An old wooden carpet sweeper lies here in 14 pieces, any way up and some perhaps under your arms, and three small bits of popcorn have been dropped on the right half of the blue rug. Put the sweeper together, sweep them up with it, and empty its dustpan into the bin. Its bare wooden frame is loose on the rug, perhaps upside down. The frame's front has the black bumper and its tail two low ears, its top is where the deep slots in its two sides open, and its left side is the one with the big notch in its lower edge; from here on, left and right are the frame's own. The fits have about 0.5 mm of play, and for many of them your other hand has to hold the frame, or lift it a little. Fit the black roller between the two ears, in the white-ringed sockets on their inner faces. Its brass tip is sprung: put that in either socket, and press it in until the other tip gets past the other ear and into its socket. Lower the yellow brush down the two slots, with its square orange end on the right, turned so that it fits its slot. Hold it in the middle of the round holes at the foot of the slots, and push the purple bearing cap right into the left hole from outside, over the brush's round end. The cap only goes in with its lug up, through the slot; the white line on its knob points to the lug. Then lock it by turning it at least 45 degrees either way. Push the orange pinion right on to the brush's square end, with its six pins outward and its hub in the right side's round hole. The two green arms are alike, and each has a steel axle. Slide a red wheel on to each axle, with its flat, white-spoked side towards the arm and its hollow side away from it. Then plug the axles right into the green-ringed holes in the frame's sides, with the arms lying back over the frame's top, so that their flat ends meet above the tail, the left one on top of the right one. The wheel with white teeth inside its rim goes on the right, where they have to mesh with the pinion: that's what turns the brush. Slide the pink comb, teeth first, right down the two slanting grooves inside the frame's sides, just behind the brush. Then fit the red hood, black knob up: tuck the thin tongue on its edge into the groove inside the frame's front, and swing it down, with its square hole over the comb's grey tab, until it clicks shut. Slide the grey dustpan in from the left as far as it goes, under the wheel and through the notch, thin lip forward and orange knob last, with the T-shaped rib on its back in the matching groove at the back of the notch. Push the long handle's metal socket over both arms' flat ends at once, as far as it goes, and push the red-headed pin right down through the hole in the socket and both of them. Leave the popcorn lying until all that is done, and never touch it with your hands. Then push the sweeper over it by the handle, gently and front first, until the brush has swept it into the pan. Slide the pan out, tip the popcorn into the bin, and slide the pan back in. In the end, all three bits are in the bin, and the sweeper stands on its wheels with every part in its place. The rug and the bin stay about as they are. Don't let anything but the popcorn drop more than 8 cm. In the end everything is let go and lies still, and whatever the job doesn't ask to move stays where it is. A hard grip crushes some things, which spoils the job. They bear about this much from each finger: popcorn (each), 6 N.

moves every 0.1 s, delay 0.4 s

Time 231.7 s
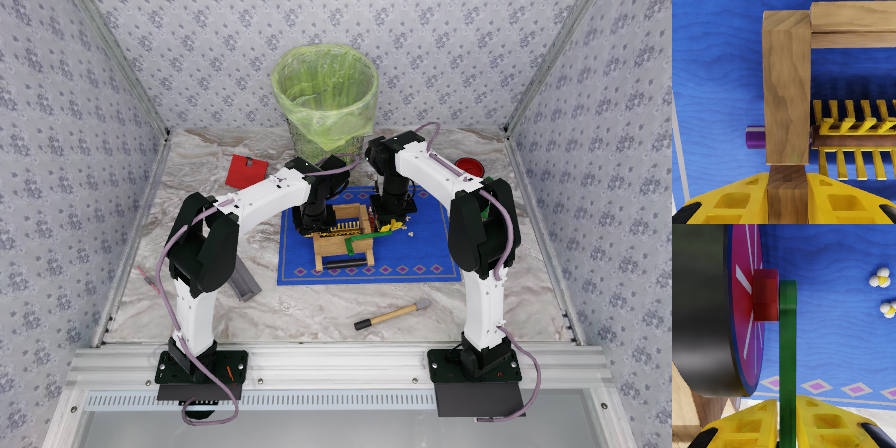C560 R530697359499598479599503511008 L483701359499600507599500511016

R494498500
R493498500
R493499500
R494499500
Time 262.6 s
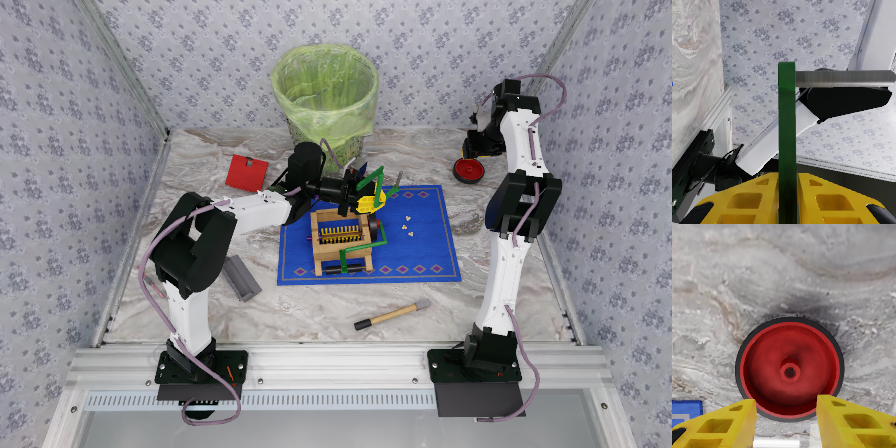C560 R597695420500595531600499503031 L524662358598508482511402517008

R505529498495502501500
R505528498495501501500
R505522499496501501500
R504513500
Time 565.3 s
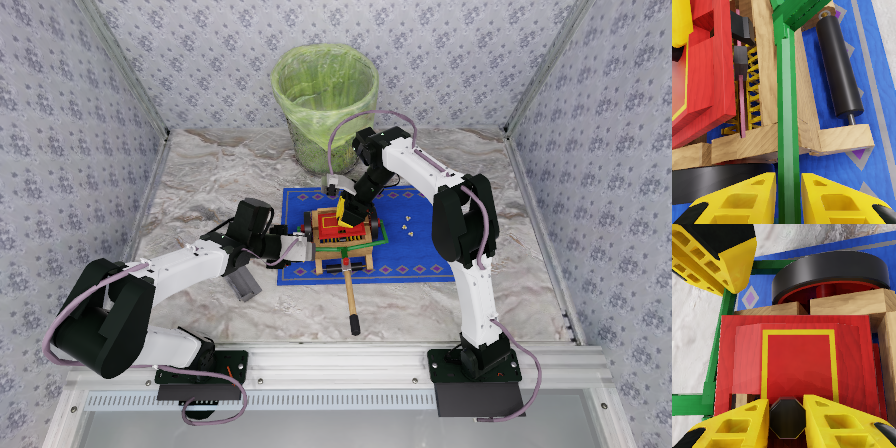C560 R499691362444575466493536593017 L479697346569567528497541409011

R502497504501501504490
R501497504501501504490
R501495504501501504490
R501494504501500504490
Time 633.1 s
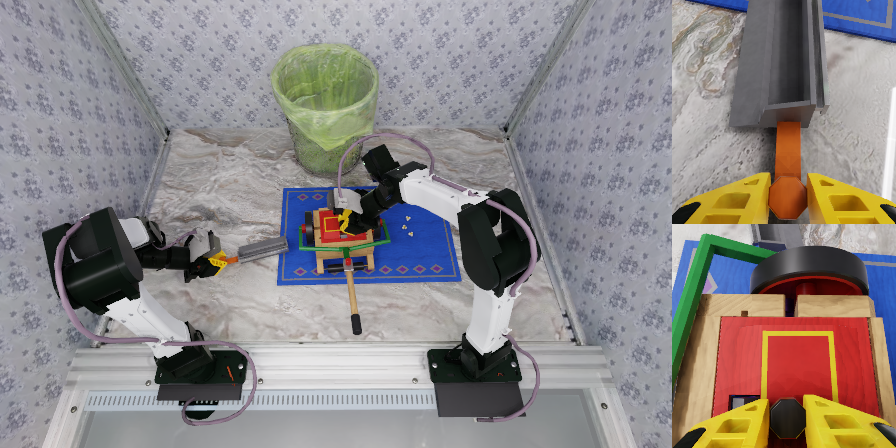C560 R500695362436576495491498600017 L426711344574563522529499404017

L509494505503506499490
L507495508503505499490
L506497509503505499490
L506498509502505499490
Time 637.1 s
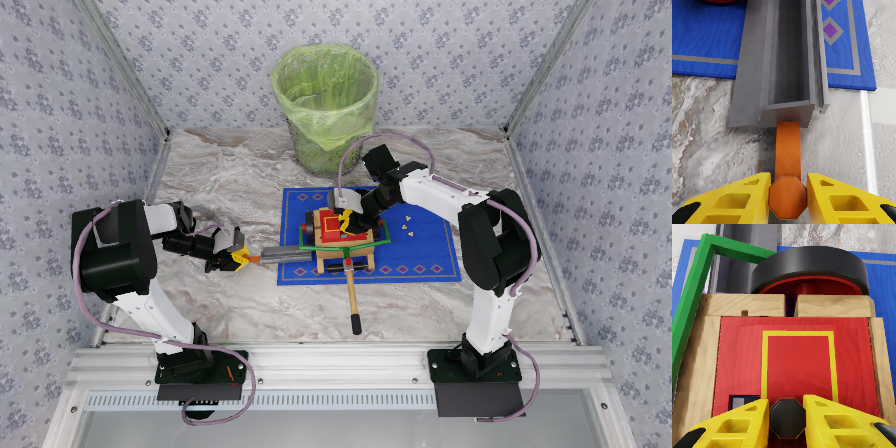C560 R500695362436576495491498600017 L439710345578563504510494401017

L502503505503499502490
L502503504503499502490
L500502504503499502490
L499502504503499502490
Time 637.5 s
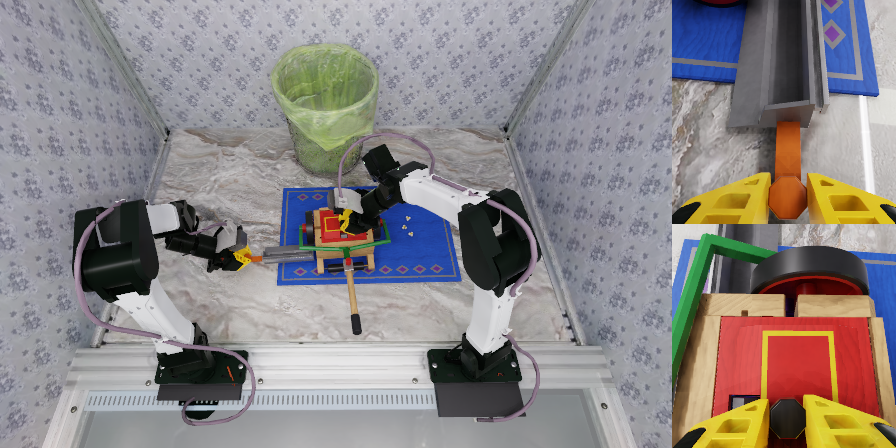C560 R500695362436576495491498600017 L441710345577563504511493401017

L498502504503499502490
L498502504503499502490
L498502504504499502490
L499502503503499502490
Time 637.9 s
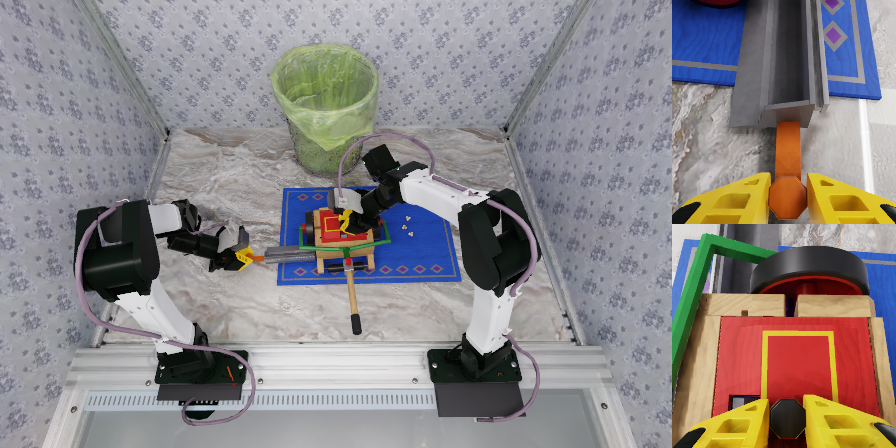C560 R500695362436576495491498600017 L442710346577563503510493401017

L499502502502499502490
L499501503
L498502501
L498502500
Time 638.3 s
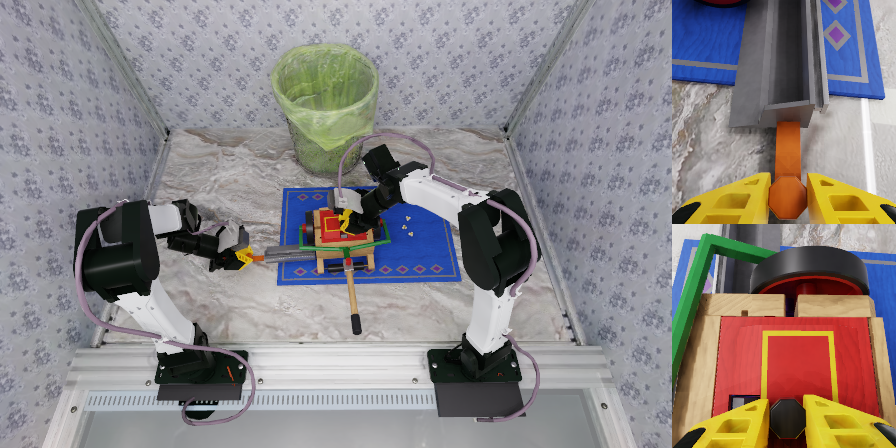C560 R500695362436576495491498600017 L442710346577563505511494401017

L499501499
L499501499
L499501499
L499501499
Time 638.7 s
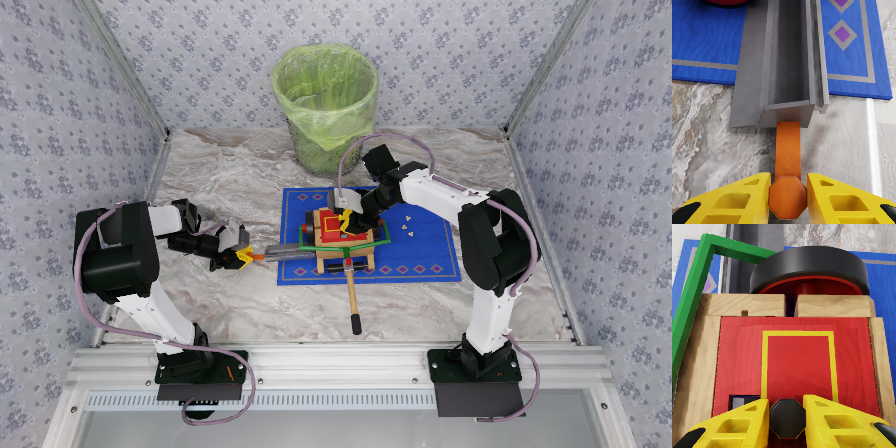C560 R500695362436576495491498600017 L442710347577564506512496401017

L499502499
L499501499
L499502499
L499502499
L499502499
L500503499501501501490
L500503499
L500504499
L500503499
L500503499
L500503499
L500503499
L500503499
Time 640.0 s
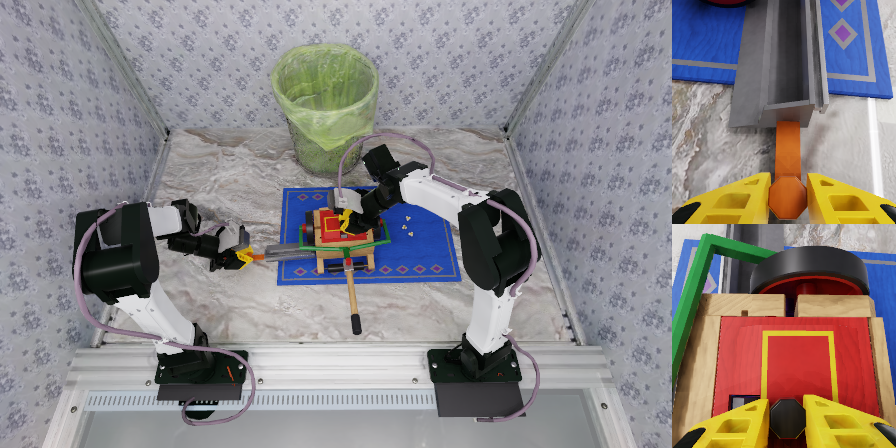C560 R500695362436576495491498600017 L442710347577564507512496401017

L500503499
L500502500
L500502500
L500502499
L500502499
L500502499
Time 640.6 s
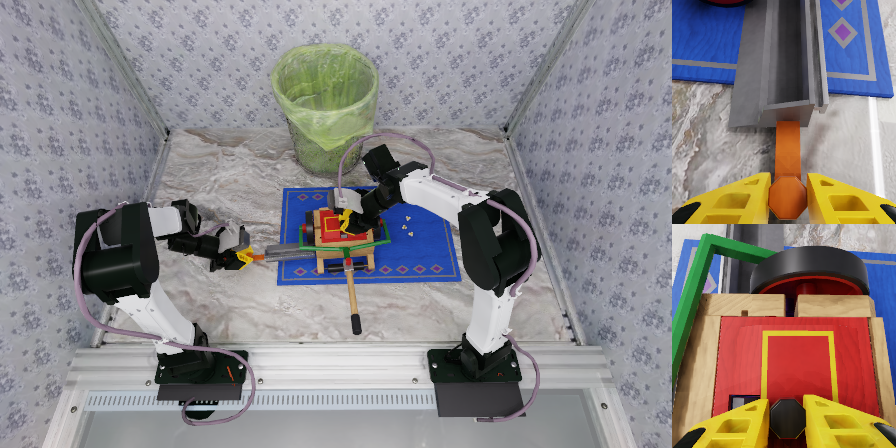C560 R500695362436576495491498600017 L442711347577564507512497401017

L500502499
L500502499
L500502499
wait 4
L501501500499500501490
hold
L502501500
L502501500
L503501500
L504501500
L505501499
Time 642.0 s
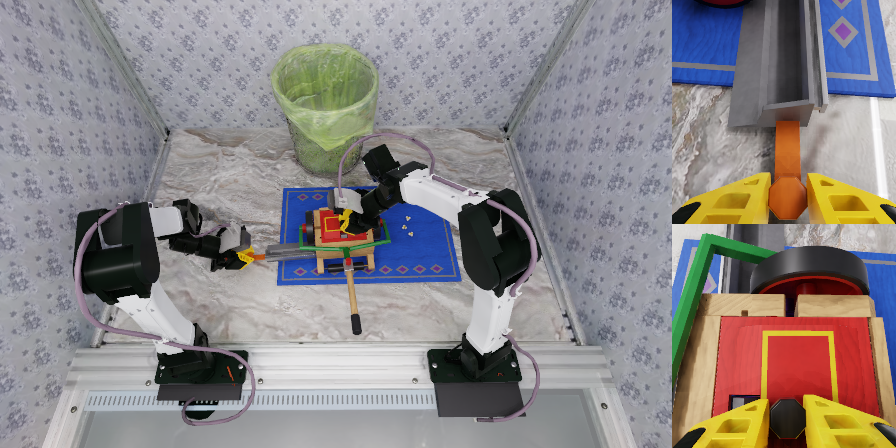C560 R500695362436576495491498600017 L442711347576564507511498401017

L505501499497499500490
L506500500497499500490
L506500500497499500490
L506500500497499500490
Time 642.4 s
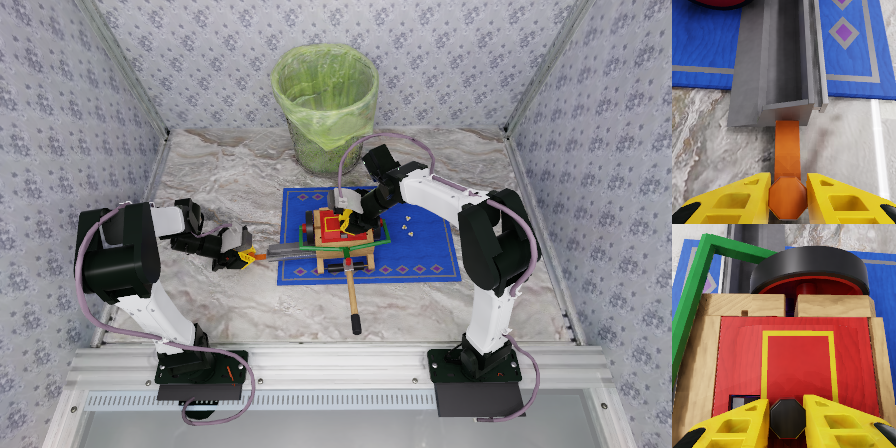C560 R500695362436576495491498600017 L443711347576564507510499401017

L505500499497499500490
L504500499497499499490
L504500499496499499490
L504500499496499499490
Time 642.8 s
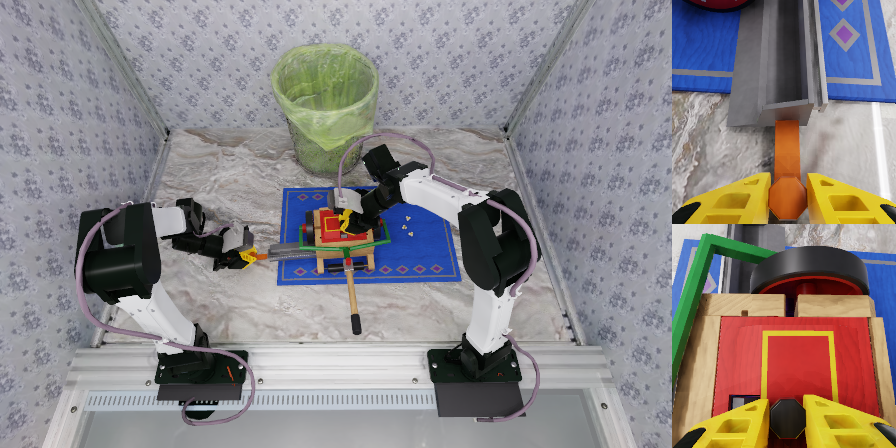C560 R500695362436576495491498600017 L444711347576565507510499400017

L503501499496499500490
L503501499496499500490
L503500499496499499490
L504500499496499499490
L504500499496499499490
L503500499496499500490
L503501499496499500490
L503500499496499499490
L504500499497499499490
L504500499496499499490
L505500499496499499490
L507500499496499500490
L509501499496499500490
L510500498496499500490
L511501498496498499490
L510501497496498499490
L509500497495497498490
L507500497495497498490
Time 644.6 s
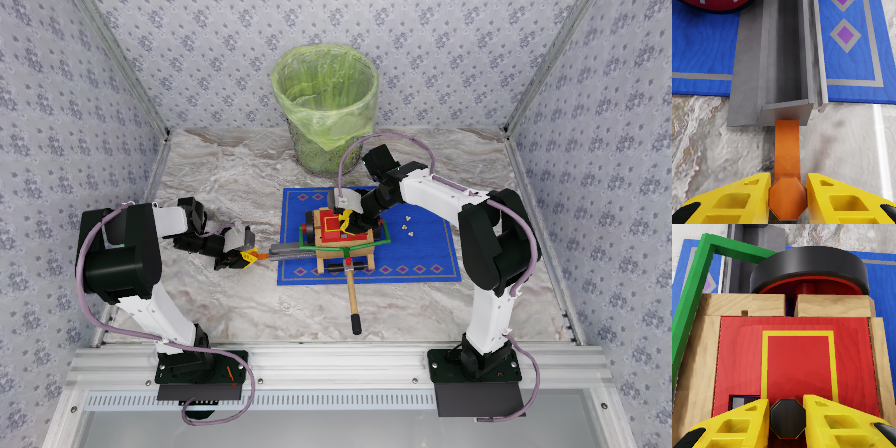C560 R500695362436577495491498600017 L444711348575565506509500400017

L506500497495497498490
L505500497495497498490
L505500497494497498490
L504500497494497498490
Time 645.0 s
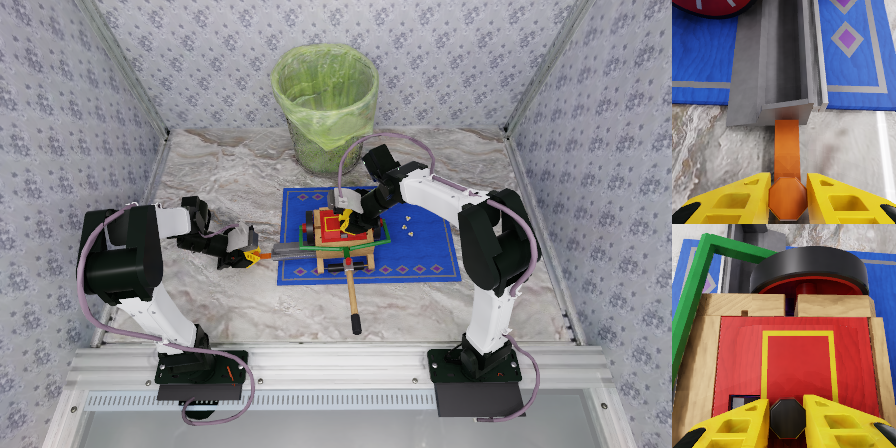C560 R500695363436577496491498600017 L446711348575566507508501400017

L504500497495497498490
L504500497495497498490
L504500497494497498490
L504500497494497498490
L504500497495497498490
L504500496495497498490
L504500496495497498490
L504500497494497498490
L504500497494497498490
L504500497494498498490
L507498498495498500490
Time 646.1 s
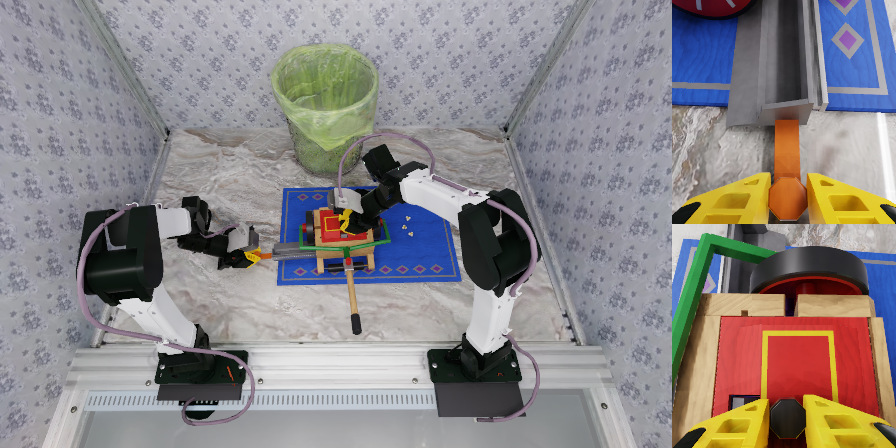C560 R500695363436577496491498600017 L446711348575566507508501400017

L509497498495498501490
L513496499495499501490
L515496500496499501490
L519496500497499499490
L522496501497498497490
L524496501498498495490
L525496501498497494490
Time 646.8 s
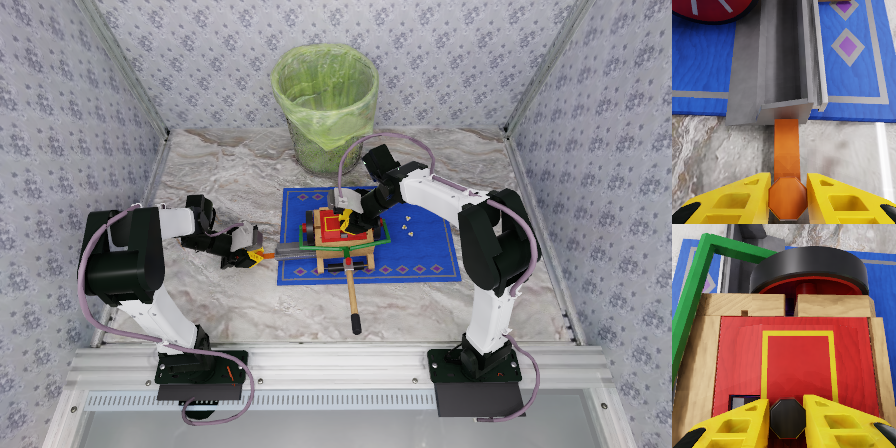C560 R500695363436577496491498600017 L449711348574567506508500400017

L527496501498498493490
L530495502498498492490
L532495502498499490490
L500500500500500500490
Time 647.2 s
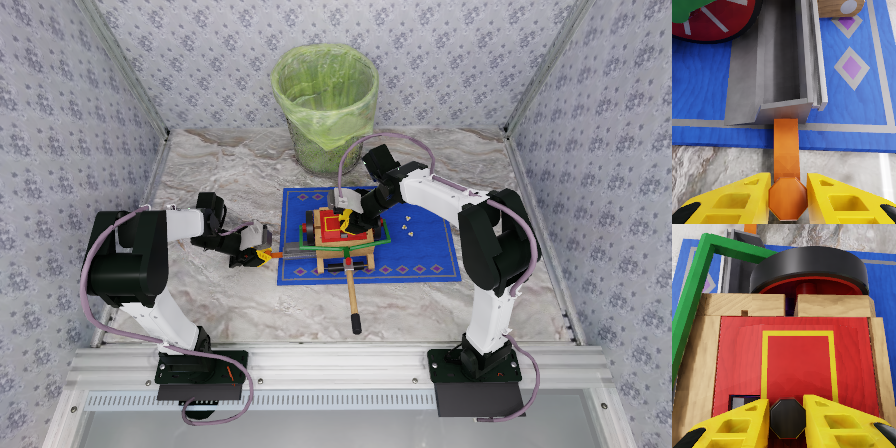C560 R500695363436577496491498600017 L454711348573568505507500400017

L500500500500500500490
R498500499 L494500498
R498501499 L494500499
R498501499 L494499499499501500490
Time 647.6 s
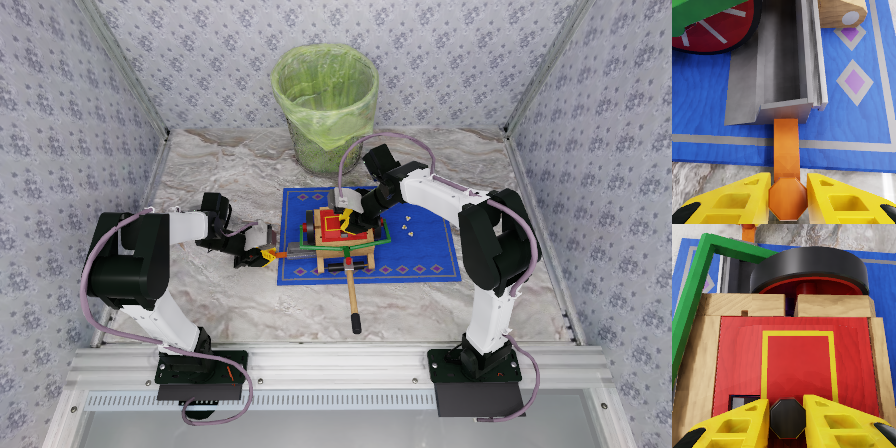C560 R501695363436577496491498600017 L456711349573568506508500400017

L495497499497502501490
L495496499496502501490
L495496499495501501490
L498496499496501500490
L501496500496501500490
L503496500497501499490
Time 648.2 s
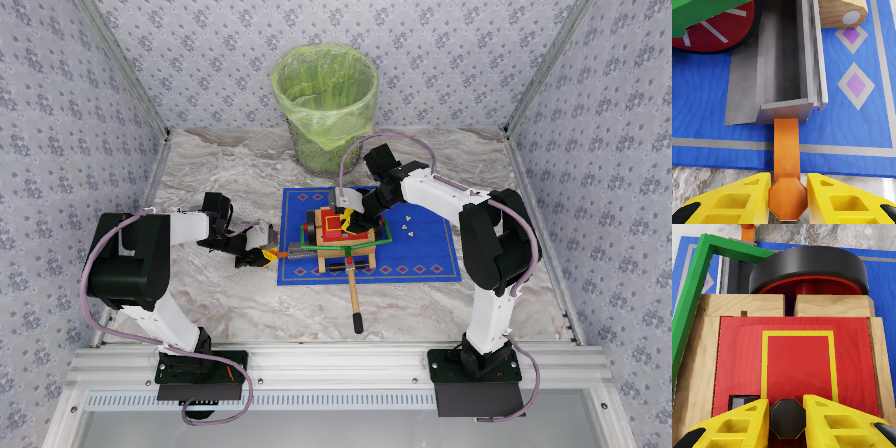C560 R501695363436577496491498600017 L457711349573568506508500400017

L506496500497501499490
L510496501497501498490
L514496501497500498490
L517496501498500498490
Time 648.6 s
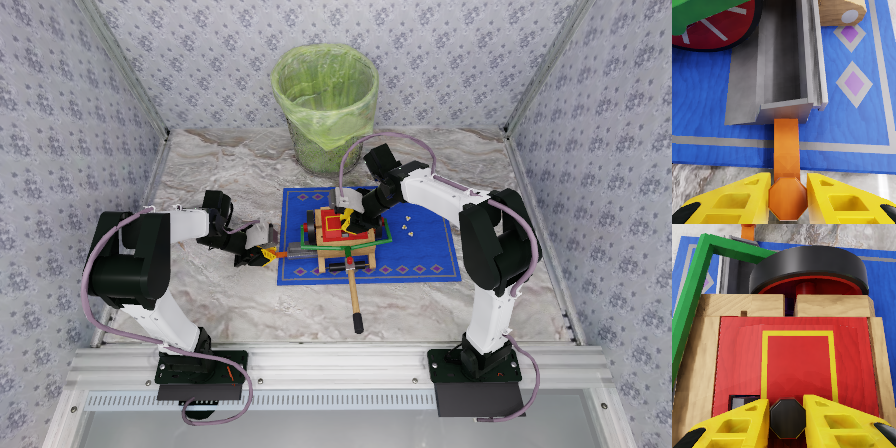C560 R501695363436577496491498600017 L456711349572569504508498400017

L518496501498500497490
L518496501498500497490
L518496501497499496490
L514496501497499496490
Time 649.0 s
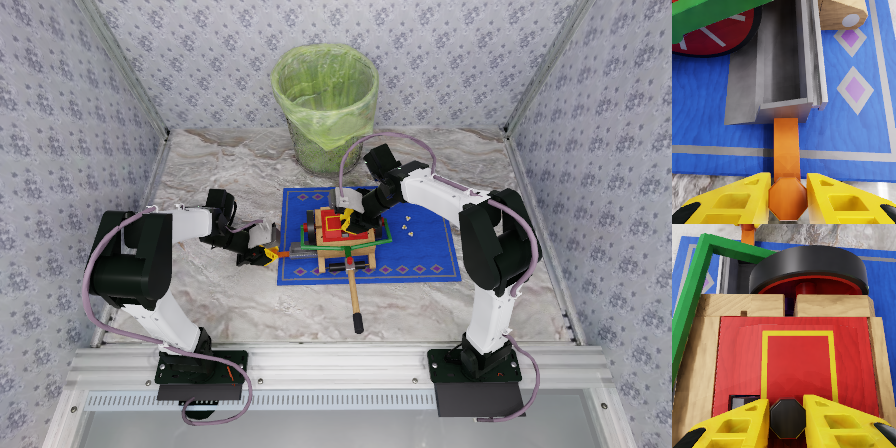C560 R501695363436577496491498600017 L458711349571570504507498400017

L513495500498499496490
L513495500498499496490
L513496500498499496490
L513496500498499496490
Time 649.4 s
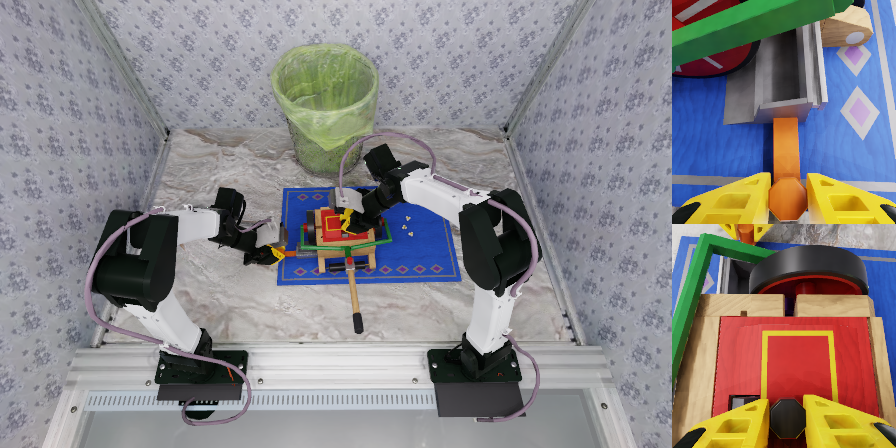C560 R501695363436577496491498600017 L463711349570571503506498400017

L513496500498499495490
L513495501498499495490
L511495500498500495490
L508495500498500496490
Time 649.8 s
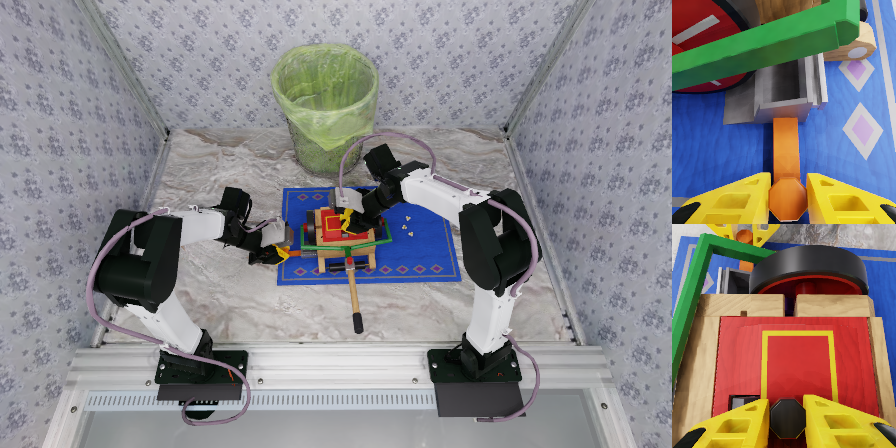C560 R501695363436577496492498600017 L465711350570571503506498400017

L506495500498500495490
L505496500498500495490
L505495500498500495490
L505496500498500495490
